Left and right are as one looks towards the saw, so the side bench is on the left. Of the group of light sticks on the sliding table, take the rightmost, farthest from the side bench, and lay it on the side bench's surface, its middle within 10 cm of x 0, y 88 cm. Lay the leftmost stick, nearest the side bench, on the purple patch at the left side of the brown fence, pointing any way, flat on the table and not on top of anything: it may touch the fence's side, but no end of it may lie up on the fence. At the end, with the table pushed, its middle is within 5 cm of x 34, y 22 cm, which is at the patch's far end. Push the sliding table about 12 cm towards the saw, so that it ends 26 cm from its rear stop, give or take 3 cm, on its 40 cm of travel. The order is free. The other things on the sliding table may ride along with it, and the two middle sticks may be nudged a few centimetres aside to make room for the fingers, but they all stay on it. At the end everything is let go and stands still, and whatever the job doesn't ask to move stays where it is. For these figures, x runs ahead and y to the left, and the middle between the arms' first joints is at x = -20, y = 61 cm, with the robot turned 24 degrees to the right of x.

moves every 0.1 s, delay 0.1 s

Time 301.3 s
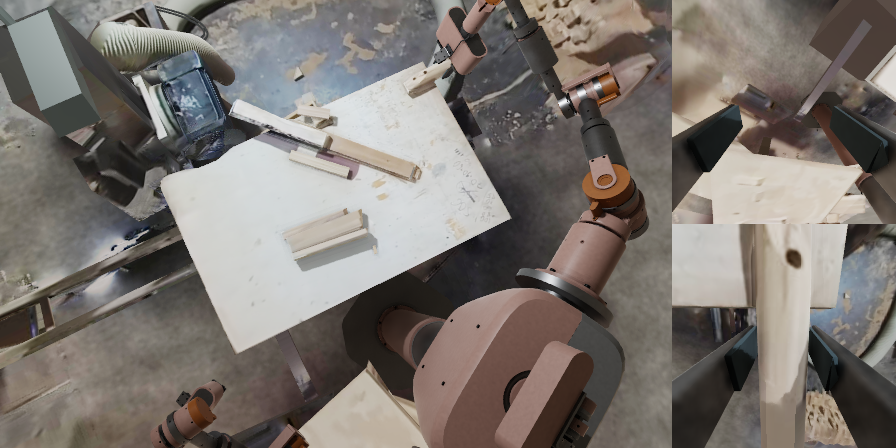C581 R575801405484598492455500589042e644762363 L426790185501600497557502582078e465777151

R498500499500500500495
R495500498500500500505
R492500496
R489500495
R487500494
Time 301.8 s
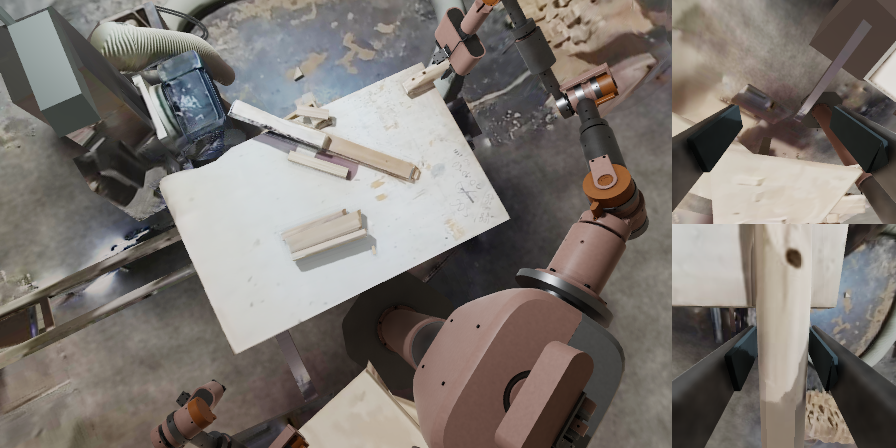C581 R574801404485599492455500589042e643762363 L426790185501600497557502582078e465777151

R486500493
R486500493
R486500493
R486500493
R490500495
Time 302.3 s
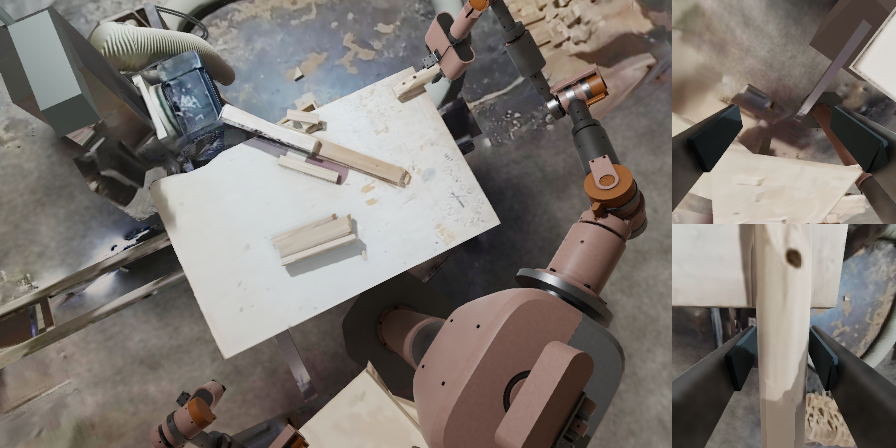C581 R567801401485599492455500589042e638764363 L426790185501600497557502582078e465777151

R490500496
R488500495
R486500493
R485500493
R485500493
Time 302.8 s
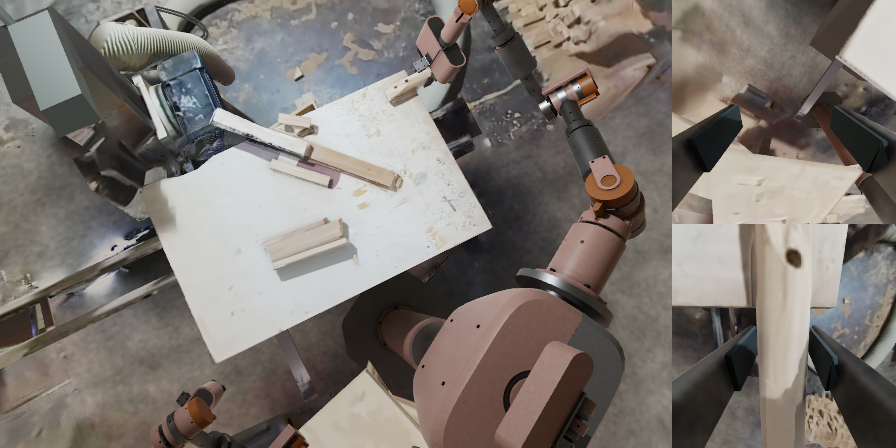C581 R562801398485599492455500589042e633765363 L426790185501600497557502582078e465777151

R490500495
R490500496
R488500494
R486500493
R485500493
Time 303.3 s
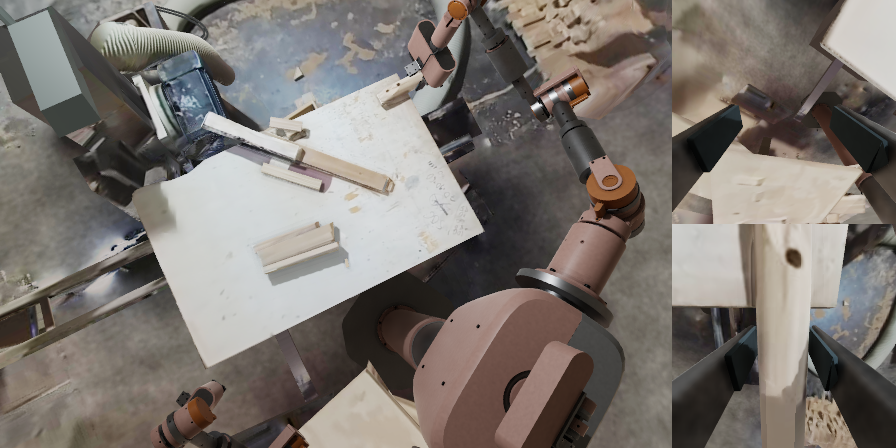C581 R556801396485599492455500589042e628765362 L426790185501600497557502582078e465777151

R485500494
R490500496
R491500496
R490500495
R491500496
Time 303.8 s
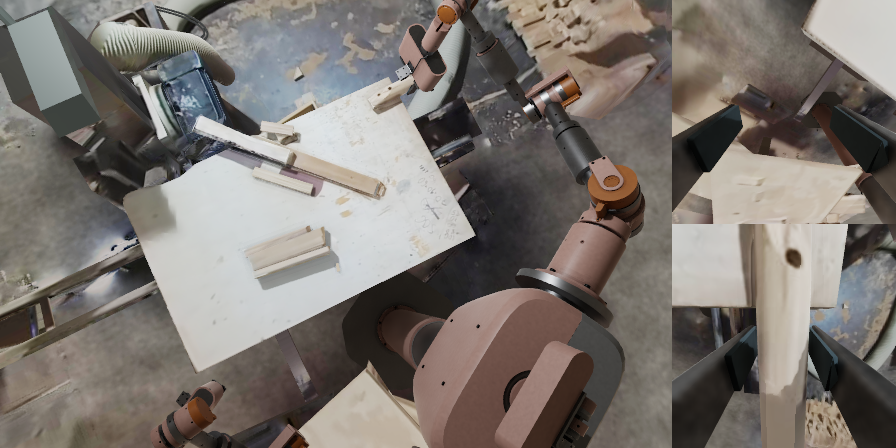C581 R550802393485599492455500589042e624766362 L426790185501600497557502582078e465777151

R493500497
R496500499500500500521
R499500500500500500521
R500500500500500500507
hold
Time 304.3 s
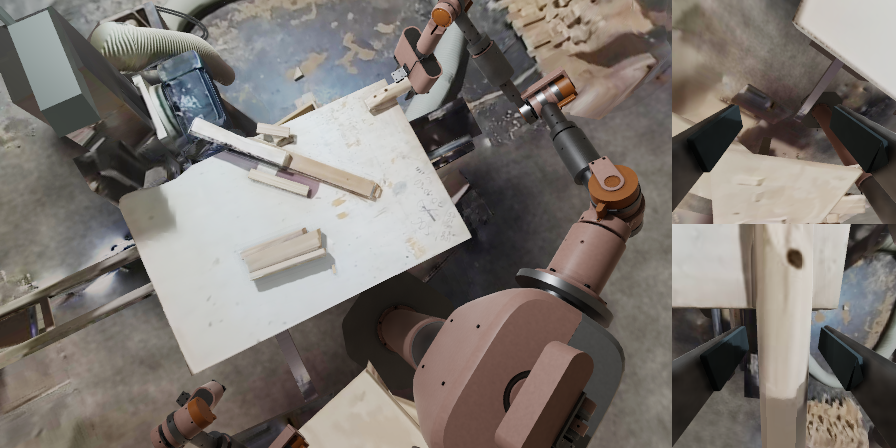C581 R548802392485599492455501589062e622766361 L426790185501600497557502582078e465777151

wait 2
R500487500500500500508
R500475500500500500508
R499462500500500500510
R499454500500500500508
R499471501
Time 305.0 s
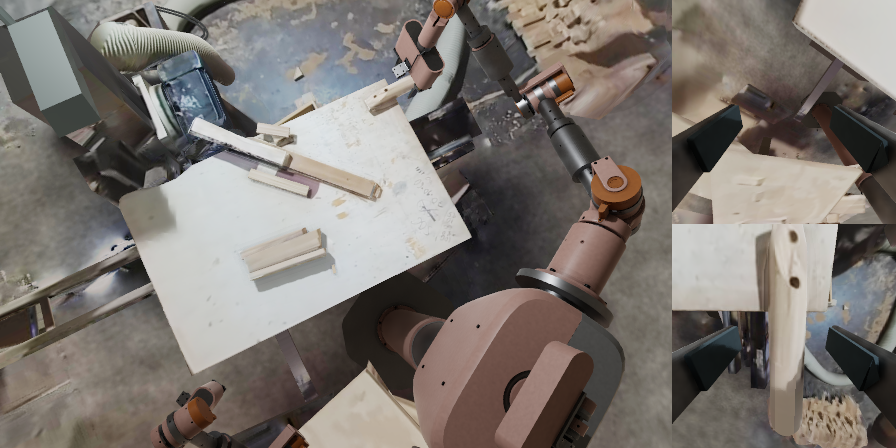C581 R548791391486599491455502589076e619763363 L426790185501600497557502582078e465777151

R499491501
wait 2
L500500502500501500500e500499501
L499500509501505500500e498498503
L498500519502511499500e496495505
L498499528503516499500e494493508
